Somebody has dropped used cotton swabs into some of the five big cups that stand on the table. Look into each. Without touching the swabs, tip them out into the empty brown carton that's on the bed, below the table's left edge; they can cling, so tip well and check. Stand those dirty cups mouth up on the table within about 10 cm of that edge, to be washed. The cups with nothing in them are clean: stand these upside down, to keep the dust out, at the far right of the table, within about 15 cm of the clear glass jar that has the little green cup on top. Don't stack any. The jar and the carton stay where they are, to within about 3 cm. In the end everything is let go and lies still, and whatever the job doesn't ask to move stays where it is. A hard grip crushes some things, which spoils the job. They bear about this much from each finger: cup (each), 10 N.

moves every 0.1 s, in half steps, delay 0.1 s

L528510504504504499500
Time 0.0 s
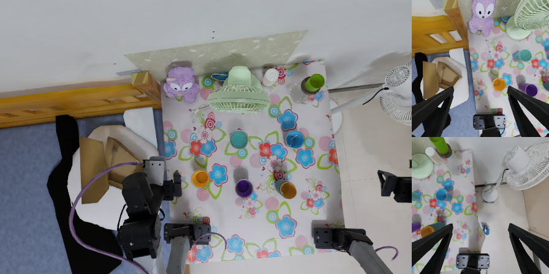C584 R626686237502586550600498499090 L450688235500587549600501498090

L557520511507508497500
L557518513509508497500
L558508519517506497500
L557506525521504497500
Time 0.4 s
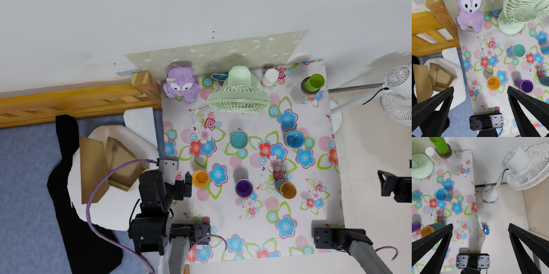C584 R626686237502586550600498499090 L459693236506588546599499490090

L569512527523504496500
L552502527521502497500
L550500530521500495500
L555500533523500496500
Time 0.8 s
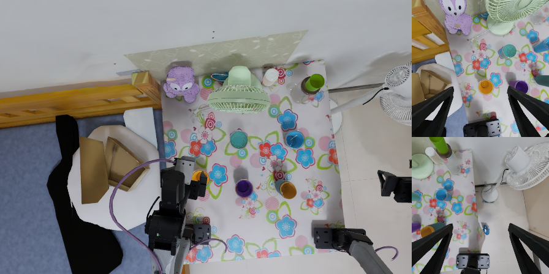C584 R626686237502586550600498499090 L470697237511586549599497483090

L568510533523504496500
L554502529521502495500
L552498533521500493500
L557498533524500492500
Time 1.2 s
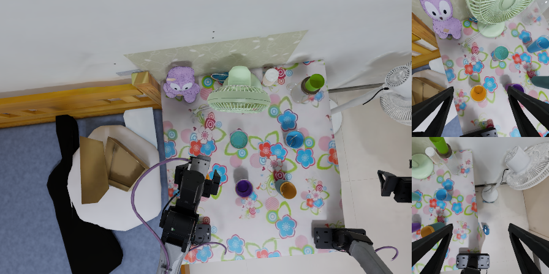C584 R626686237502586550600498499090 L480702239515584552597497477090

L572506534524504492500
L558502529519502493500
L557500535521500493500
L563504538521502493500
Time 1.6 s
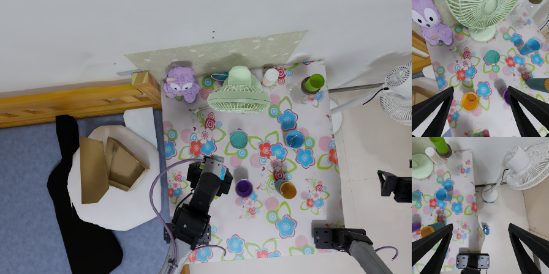C584 R626686237502586550600498499090 L491705241520581556596496471090

L575516538521504493500
L559508534517504493500
L559504536520502491500
L567502537522504489500
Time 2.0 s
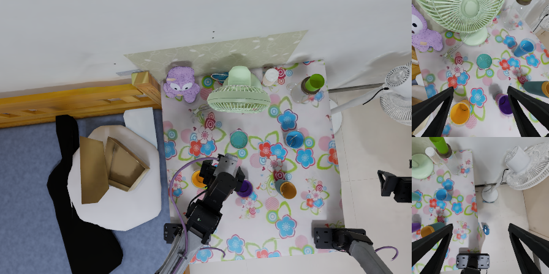C584 R626686237502586550600498499090 L501710243524578558594497466090

L579510537522506489500
L566506531518504491500
L564502532520504491500
L569500535522504489500
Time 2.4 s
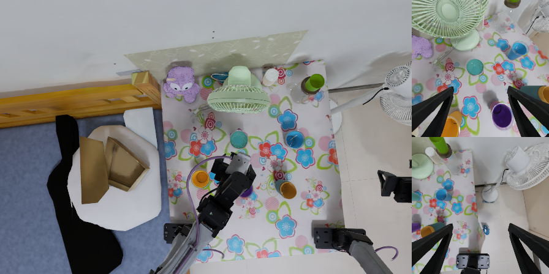C584 R626686237502586550600498499090 L512714245529575560592496460090

L581508535522506489500
L566506531518504491500
L566504531518504489500
L572500534520504489500
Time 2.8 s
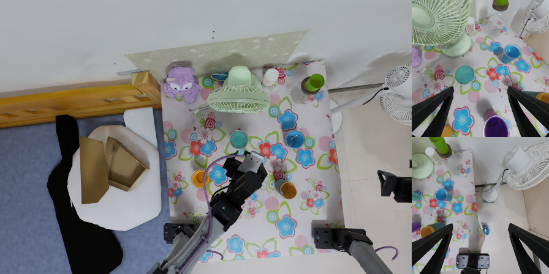C584 R626686237502586550600498499090 L523718248534571562589497455090

L583508536520506489500
L566504529518506491500
L570496531520506487500
L576488534523506485500
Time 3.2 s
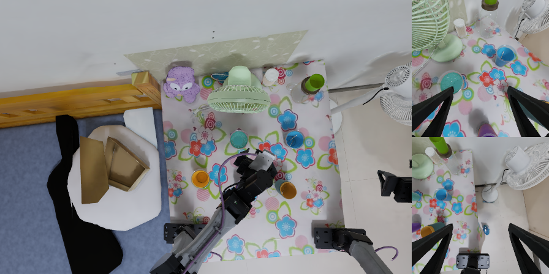C584 R626686237502586550600498499090 L533723250538568562587497450090

L589498537522510487500
L574494530520508489500
L578482533523508485500
L579472537525508484500
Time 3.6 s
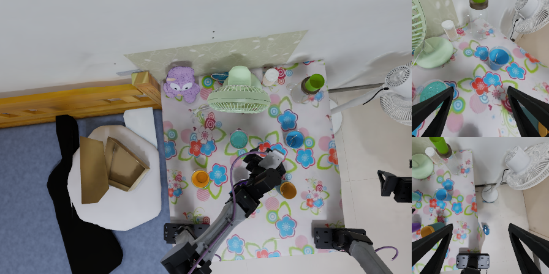C584 R626686237502586550600498499090 L542730252542566562584498446090

L585476538525508484500
L580482533522508487500
L554474527518506489500
L546468528518504489500
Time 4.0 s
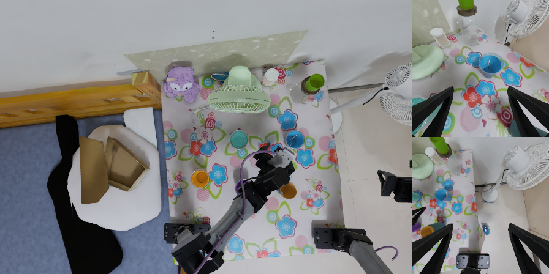C584 R626686237502586550600498499090 L553732254547561563581498441090

L544468527518502489500
L547474526516504488500
L541480521514504490500
L535480520513502492500
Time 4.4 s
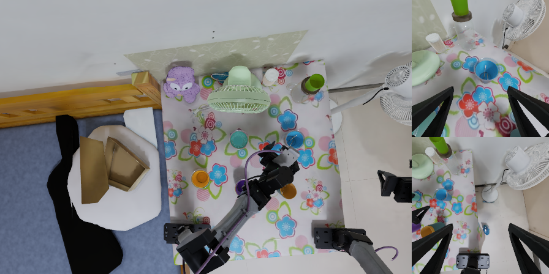C584 R626686237502586550600498499090 L557733256550558564580499439090

L535474520514502490500
L538474518514502490500
L536476518514502490500
L531476519511502492500
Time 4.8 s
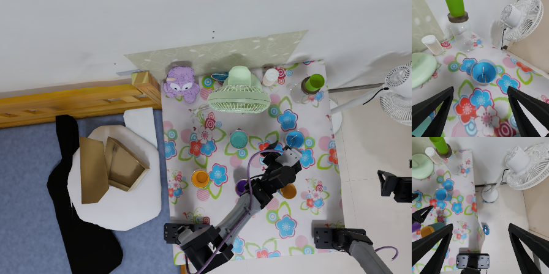C584 R626686237502586550600498499090 L560734256551557564579499438090

L525474518511502492500
L522472518509500491500
L518472515509500491500
L518472515509500491500
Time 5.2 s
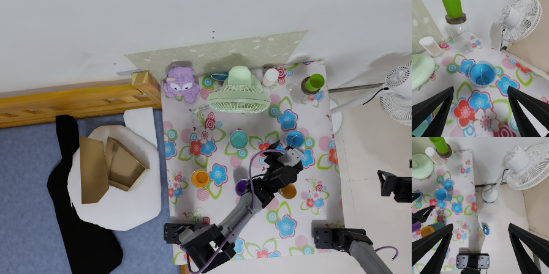C584 R626686237502586550600498499090 L561734257552556564578499437090

L518474515509500493500
L516474515509500493500
L514478512507500493500
L507486507505500497500
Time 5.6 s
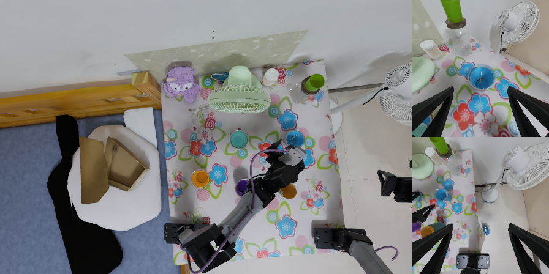C584 R626686237502586550600498499090 L563732258553554565578499437090

L503494505
hold
hold
hold
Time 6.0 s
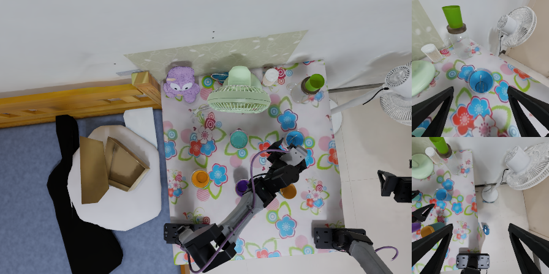C584 R626686237502586550600498499090 L564730259554552566578499437090

hold
L502528500
L506556503
L513576510
L514578512
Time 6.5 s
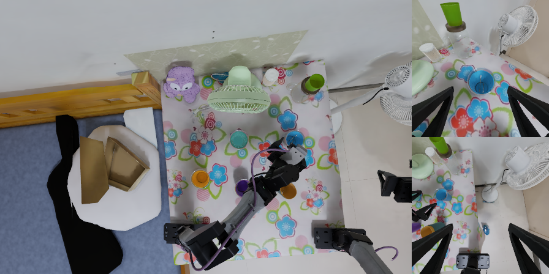C584 R626686237502586550600498499090 L565734260554552566578499437090

L510560512
L515528521
L520502527505500495500
L526490528505500493500
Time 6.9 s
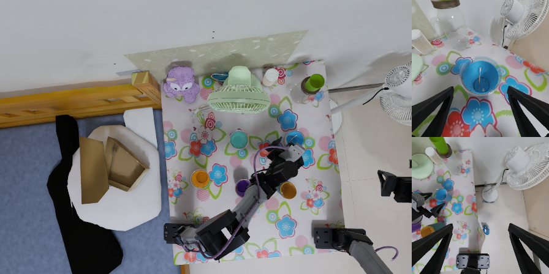C584 R626686237502586550600498499090 L567745261553554565578500437090

L517492523
L509502518
L505506517
L505508519
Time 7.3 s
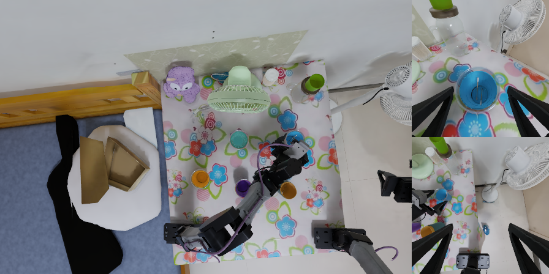C584 R626686237502586550600498499090 L571744264554551567578500437090

L503506521
L503508519
L502510514
L499512508
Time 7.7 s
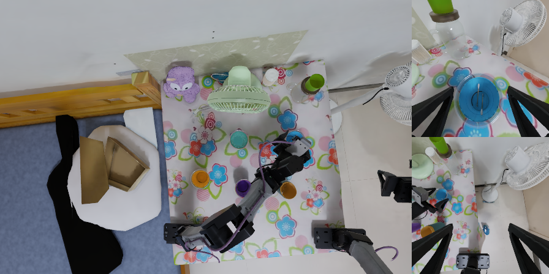C584 R626686237502586550600498499090 L573743267554549568578500438090

L493516503493502503500
L492516501493502505500
L492516501493502505500
L492516499493502503500
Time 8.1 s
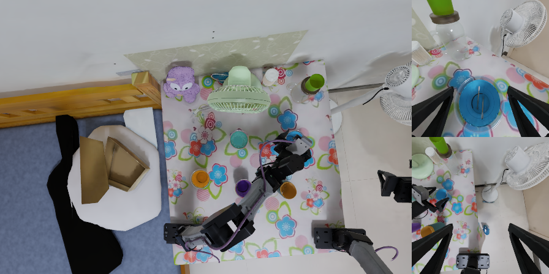C584 R626686237502586550600498499090 L573743268554549568578500438090

L492516497493502503500
L492516499495500503500
L494514497
L497510495
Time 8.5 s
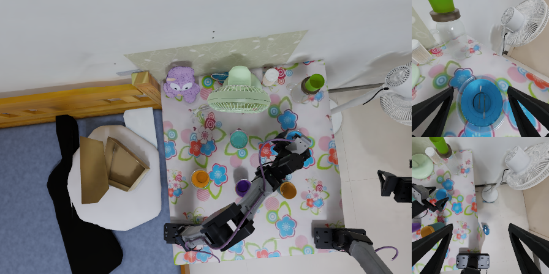C584 R626686237502586550600498499090 L572744269554550568578500438090

L499506496
hold
hold
hold
L498502498500500500486
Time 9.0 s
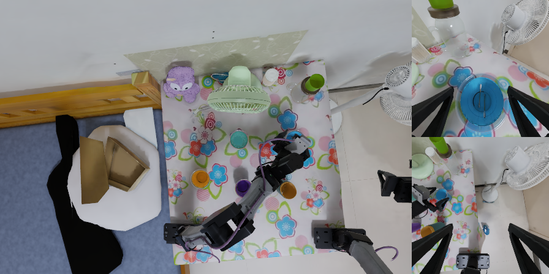C584 R626686237502586550600498499090 L572745268553551567578500438090

L498502498500500500486
L500502498500500500492
L498502498
L500500498
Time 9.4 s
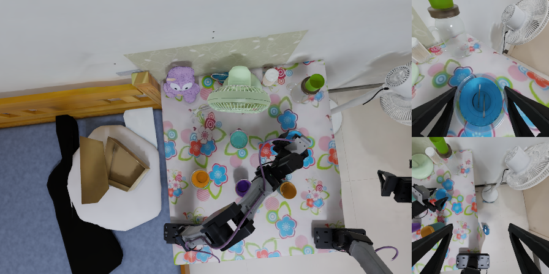C584 R626686237502586550600498499090 L572745268553551567578500438077

L500500498
L498502498
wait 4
L500484498
L500466498
L500438500
L500412500
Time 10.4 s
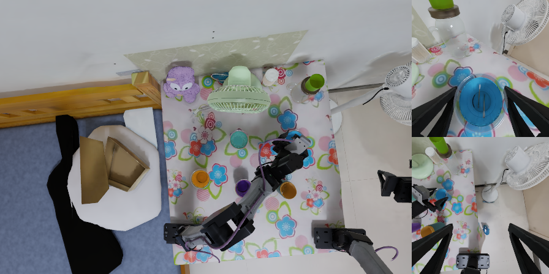C584 R626686237502586550600498499090 L572745268553552567578500438077

L504398503
L509386506505500493500
L511400508507500491500
L509422507507500491500
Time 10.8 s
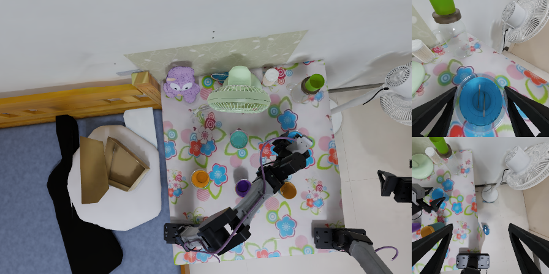C584 R626686237502586550600498499090 L571739267551556565578501438077

L509438507506500491500
L511442508506502491500
L511438508508502489500
L513436510508500489500
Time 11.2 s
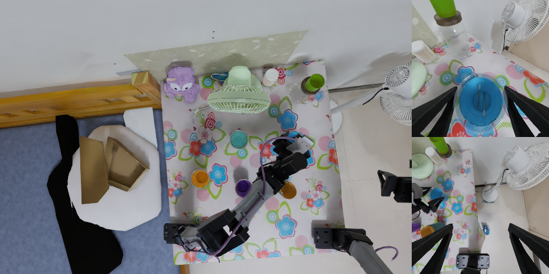C584 R626686237502586550600498499090 L570739267551557565578501438077

L511438510510500489500
L509448509507500491500
L503472505505500495500
L502496502
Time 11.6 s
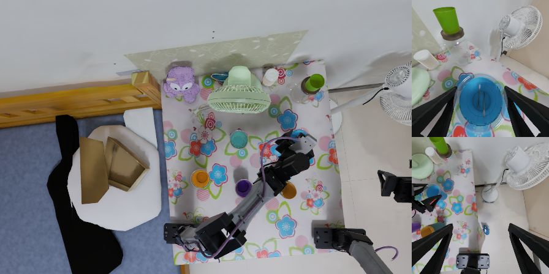C584 R626686237502586550600498499090 L572730268554552566578500437077

L500508502
L500510502
L500510502
L500508502
L500508500
L500508500
L500510500
L500510500
L498510500
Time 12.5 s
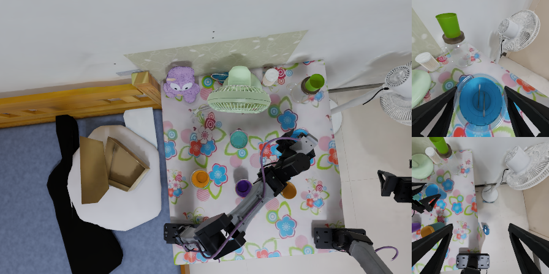C584 R626686237502586550600498499090 L572729268554551567578499437077

L498512500
L498512500
L498512500
L498512500
L498512500
L498512500
L498510500
L498508500
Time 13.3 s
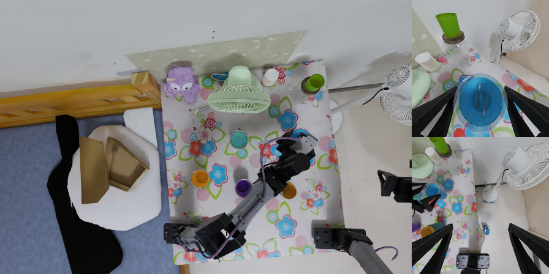C584 R626686237502586550600498499090 L572729268554551567578499437077

L498504500
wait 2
L472488496499496496500
L447474492497494491500
L445464491497494491500
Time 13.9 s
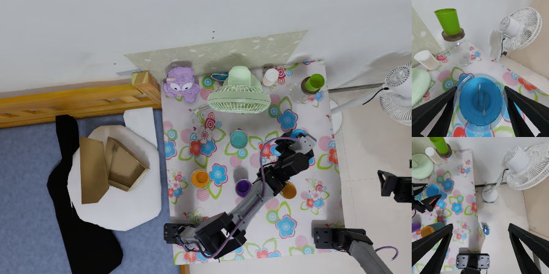C584 R626686237502586550600498499090 L570733268553553566578500438077

L444420495503492482500
L446390495508492475500
L435394488506492475500
L453414492505494479500
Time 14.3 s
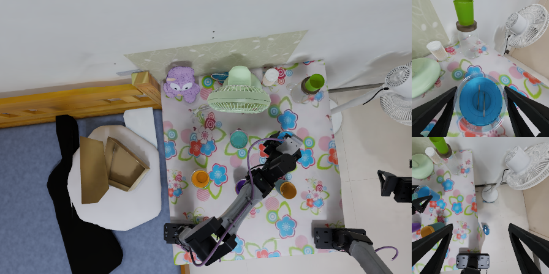C584 R626686237502586550600498499090 L559731266551554567581496442077

L452420494503494478500
L447426490503494478500
L431424485501492478500
L449424490503494480500
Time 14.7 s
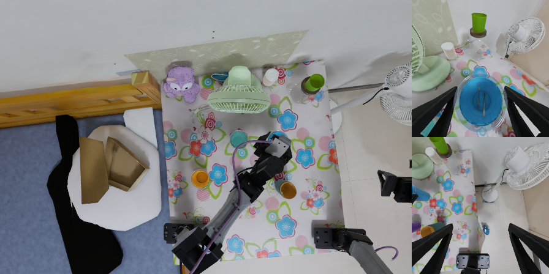C584 R626686237502586550600498499090 L549725265551551569583490446077

L451420490505494481500
L446430485503496480500
L428438480499494482500
L446442485501494484500
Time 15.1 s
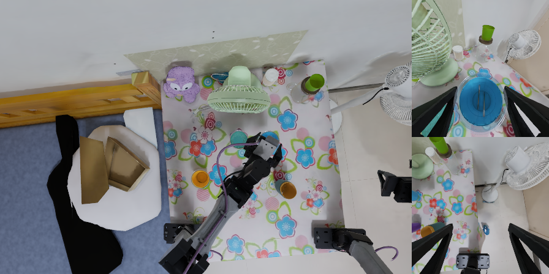C584 R626686237502586550600498499090 L539717265551547572585484450077

L446444483501494484500
L441454478499496484500
L421460475497494483500
L440460482498496486500
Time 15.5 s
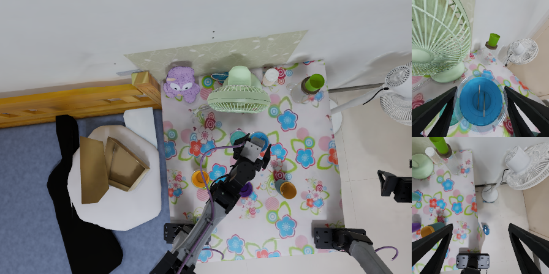C584 R626686237502586550600498499090 L528712264551543575586478454077

L445458479499496484500
L441466476499498484500
L421472473497494483500
L443470479498496486500
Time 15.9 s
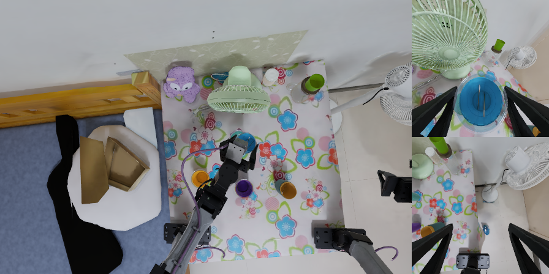C584 R626686237502586550600498499090 L517709262549540577587472459077

L447470477498498486500
L443478475497498483500
L423484474497496483500
L445482475498498486500
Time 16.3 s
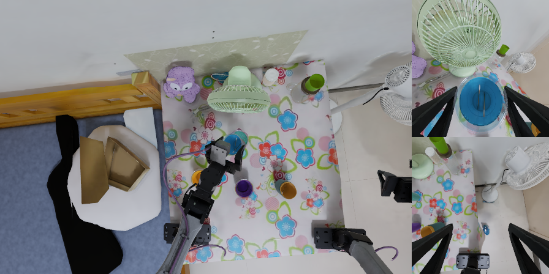C584 R626686237502586550600498499090 L505707261548538579587465464077

L451482476498500486500
L448486473499500484500
L427492472497498481500
L449488476498500486500
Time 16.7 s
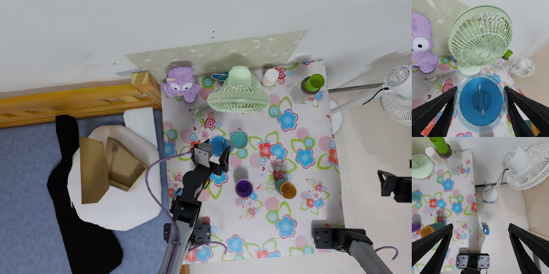C584 R626686237502586550600498499090 L493707260546536582586459470077

L455488475498502486500
L453492474499502484500
L434496471497500481500
L453494476498502486500
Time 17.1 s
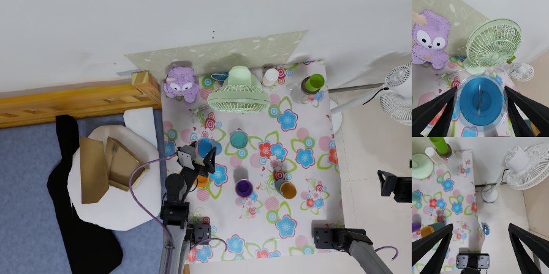C584 R626686237502586550600498499090 L483707258544534583585454474077

L461492476500504486500
L458494473501504484500
L440498472501502482500
L457492479502502486500
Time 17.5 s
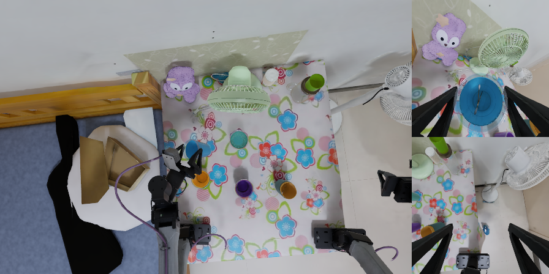C584 R626686237502586550600498499090 L469709256541532585582446481077

L465494478502506486500
L461500480502506486500
L440510480501502484500
L460506484502504490500
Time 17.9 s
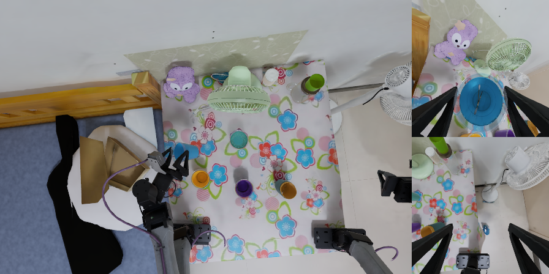C584 R626686237502586550600498499090 L458711254539530587578439486077

L466504484506506491500
L462504484507506491500
L442514485506502489500
L459508487505504493500
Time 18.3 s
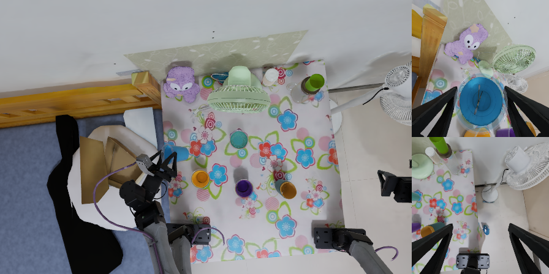C584 R626686237502586550600498499090 L447715252537529588574433491077

L465506488507506493500
L461506490509506493500
L441516489507502493500
L459506491507504495500
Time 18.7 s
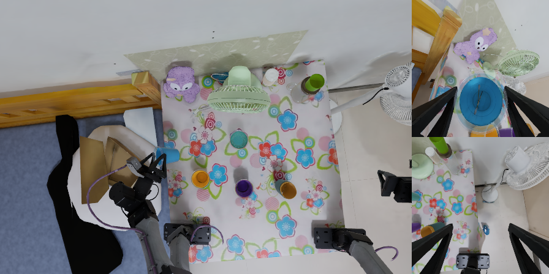C584 R626686237502586550600498499090 L439720250536528589570429494077

L462500496511506498500
L454496499512504500500
L438508498511502498500
L454502499510502500500
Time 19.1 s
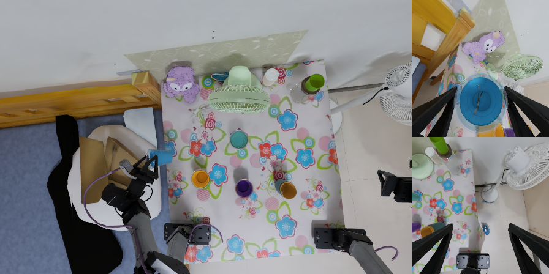C584 R626686237502586550600498499090 L429727247534527590564423499077

L456502499510504500500
L452504498511504498500
L436516498509502495500
L456508499509502497500
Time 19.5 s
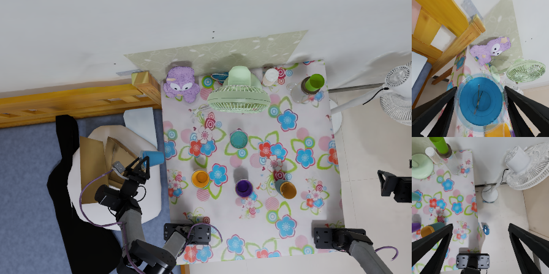C584 R626686237502586550600498499090 L419733246532526591561421501077

L460510498509504497500
L454510497509502495500
L436522496507500493500
L454514497507502495500
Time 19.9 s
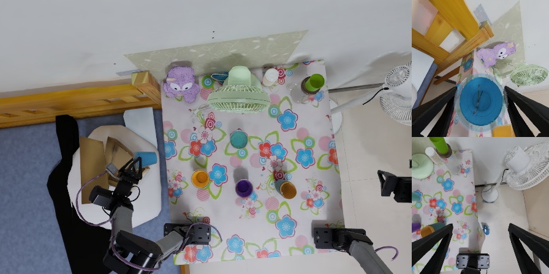C584 R626686237502586550600498499090 L410739245530525592558418504077

L458514497505502493500
L458518497506500489500
L444530493504498485500
L460520494504498486500
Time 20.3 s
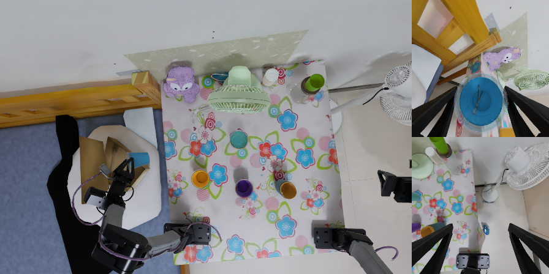C584 R626686237502586550600498499090 L400746244527524593554416506077

L460520496504498486500
L462518498504498485500
L454526499505496483500
L458524495503494480500
